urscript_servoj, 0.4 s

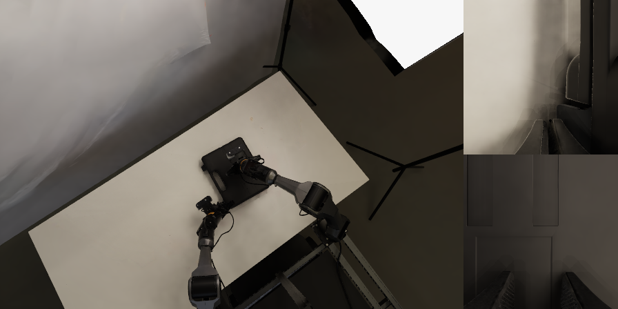R joints 21 122 -86 -13 43 37, 448 -153 70, 33 -3 -94, -12 -99 -2, 25. L joints -31 121 -64 -60 20 23, 350 13 14, 24 -47 -85, -9 -88 46, 0. Camera 245 38 1342, 20 -14 -97, -58 -81 0
servoj([0.3651, 2.1363, -1.4951, -0.2201, 0.7461, 0.6407]) # right
rq_move(191) # right
servoj([-0.5408, 2.1032, -1.1159, -1.0437, 0.3496, 0.3937]) # left
rq_move(255) # left

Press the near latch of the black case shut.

servoj([0.3642, 2.1582, -1.4943, -0.2207, 0.7535, 0.6466]) # right
servoj([-0.5568, 2.1125, -1.1440, -1.0267, 0.3568, 0.3479]) # left
